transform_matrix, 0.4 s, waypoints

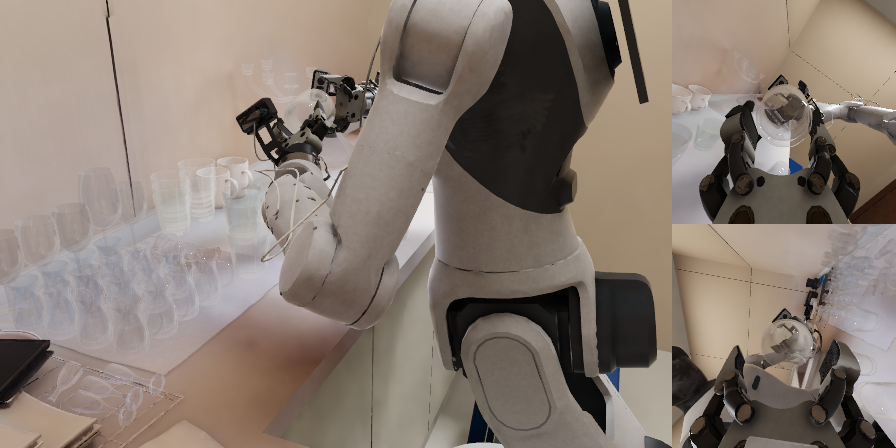R 368 -179 293, 40 91 9, 18 2 -98, 107. L 352 -88 286, 38 -83 40, -81 -9 58, 69. Camera -185 946 509, 39 -85 -35, -91 -41 -1
right matrix: 0.901 0.176 0.396 0.368 -0.405 0.022 0.914 -0.179 0.152 -0.984 0.091 0.293; gripper: 0.107
left matrix: 0.446 -0.812 0.377 0.352 0.546 -0.088 -0.833 -0.088 0.710 0.577 0.404 0.286; gripper: 0.069

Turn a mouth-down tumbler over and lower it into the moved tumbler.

right matrix: 0.902 0.175 0.396 0.365 -0.405 0.022 0.914 -0.144 0.151 -0.984 0.091 0.292; gripper: 0.108
left matrix: 0.440 -0.816 0.375 0.352 0.551 -0.085 -0.830 -0.088 0.709 0.572 0.412 0.290; gripper: 0.049
